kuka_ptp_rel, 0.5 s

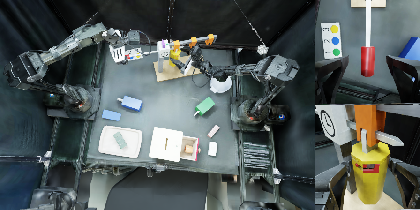R joints -33 9 44 -3 -51 1, 258 -34 178, 48 87 -9, 88 -48 2, 64. L joints 39 -17 19 -6 72 22, 187 210 237, 8 -25 -96, -96 -28 0, 59. Camera -275 21 1054, 27 2 -96, 7 -100 0

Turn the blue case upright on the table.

R: PTP_REL {A1 -0.40, A2 -0.91, A3 1.80, A4 -0.87, A5 -1.19, A6 0.27}
R: GRIP(65.0)
L: PTP_REL {A1 0.28, A2 -0.57, A3 -0.93, A4 -0.04, A5 1.55, A6 0.12}
L: GRIP(65.0)
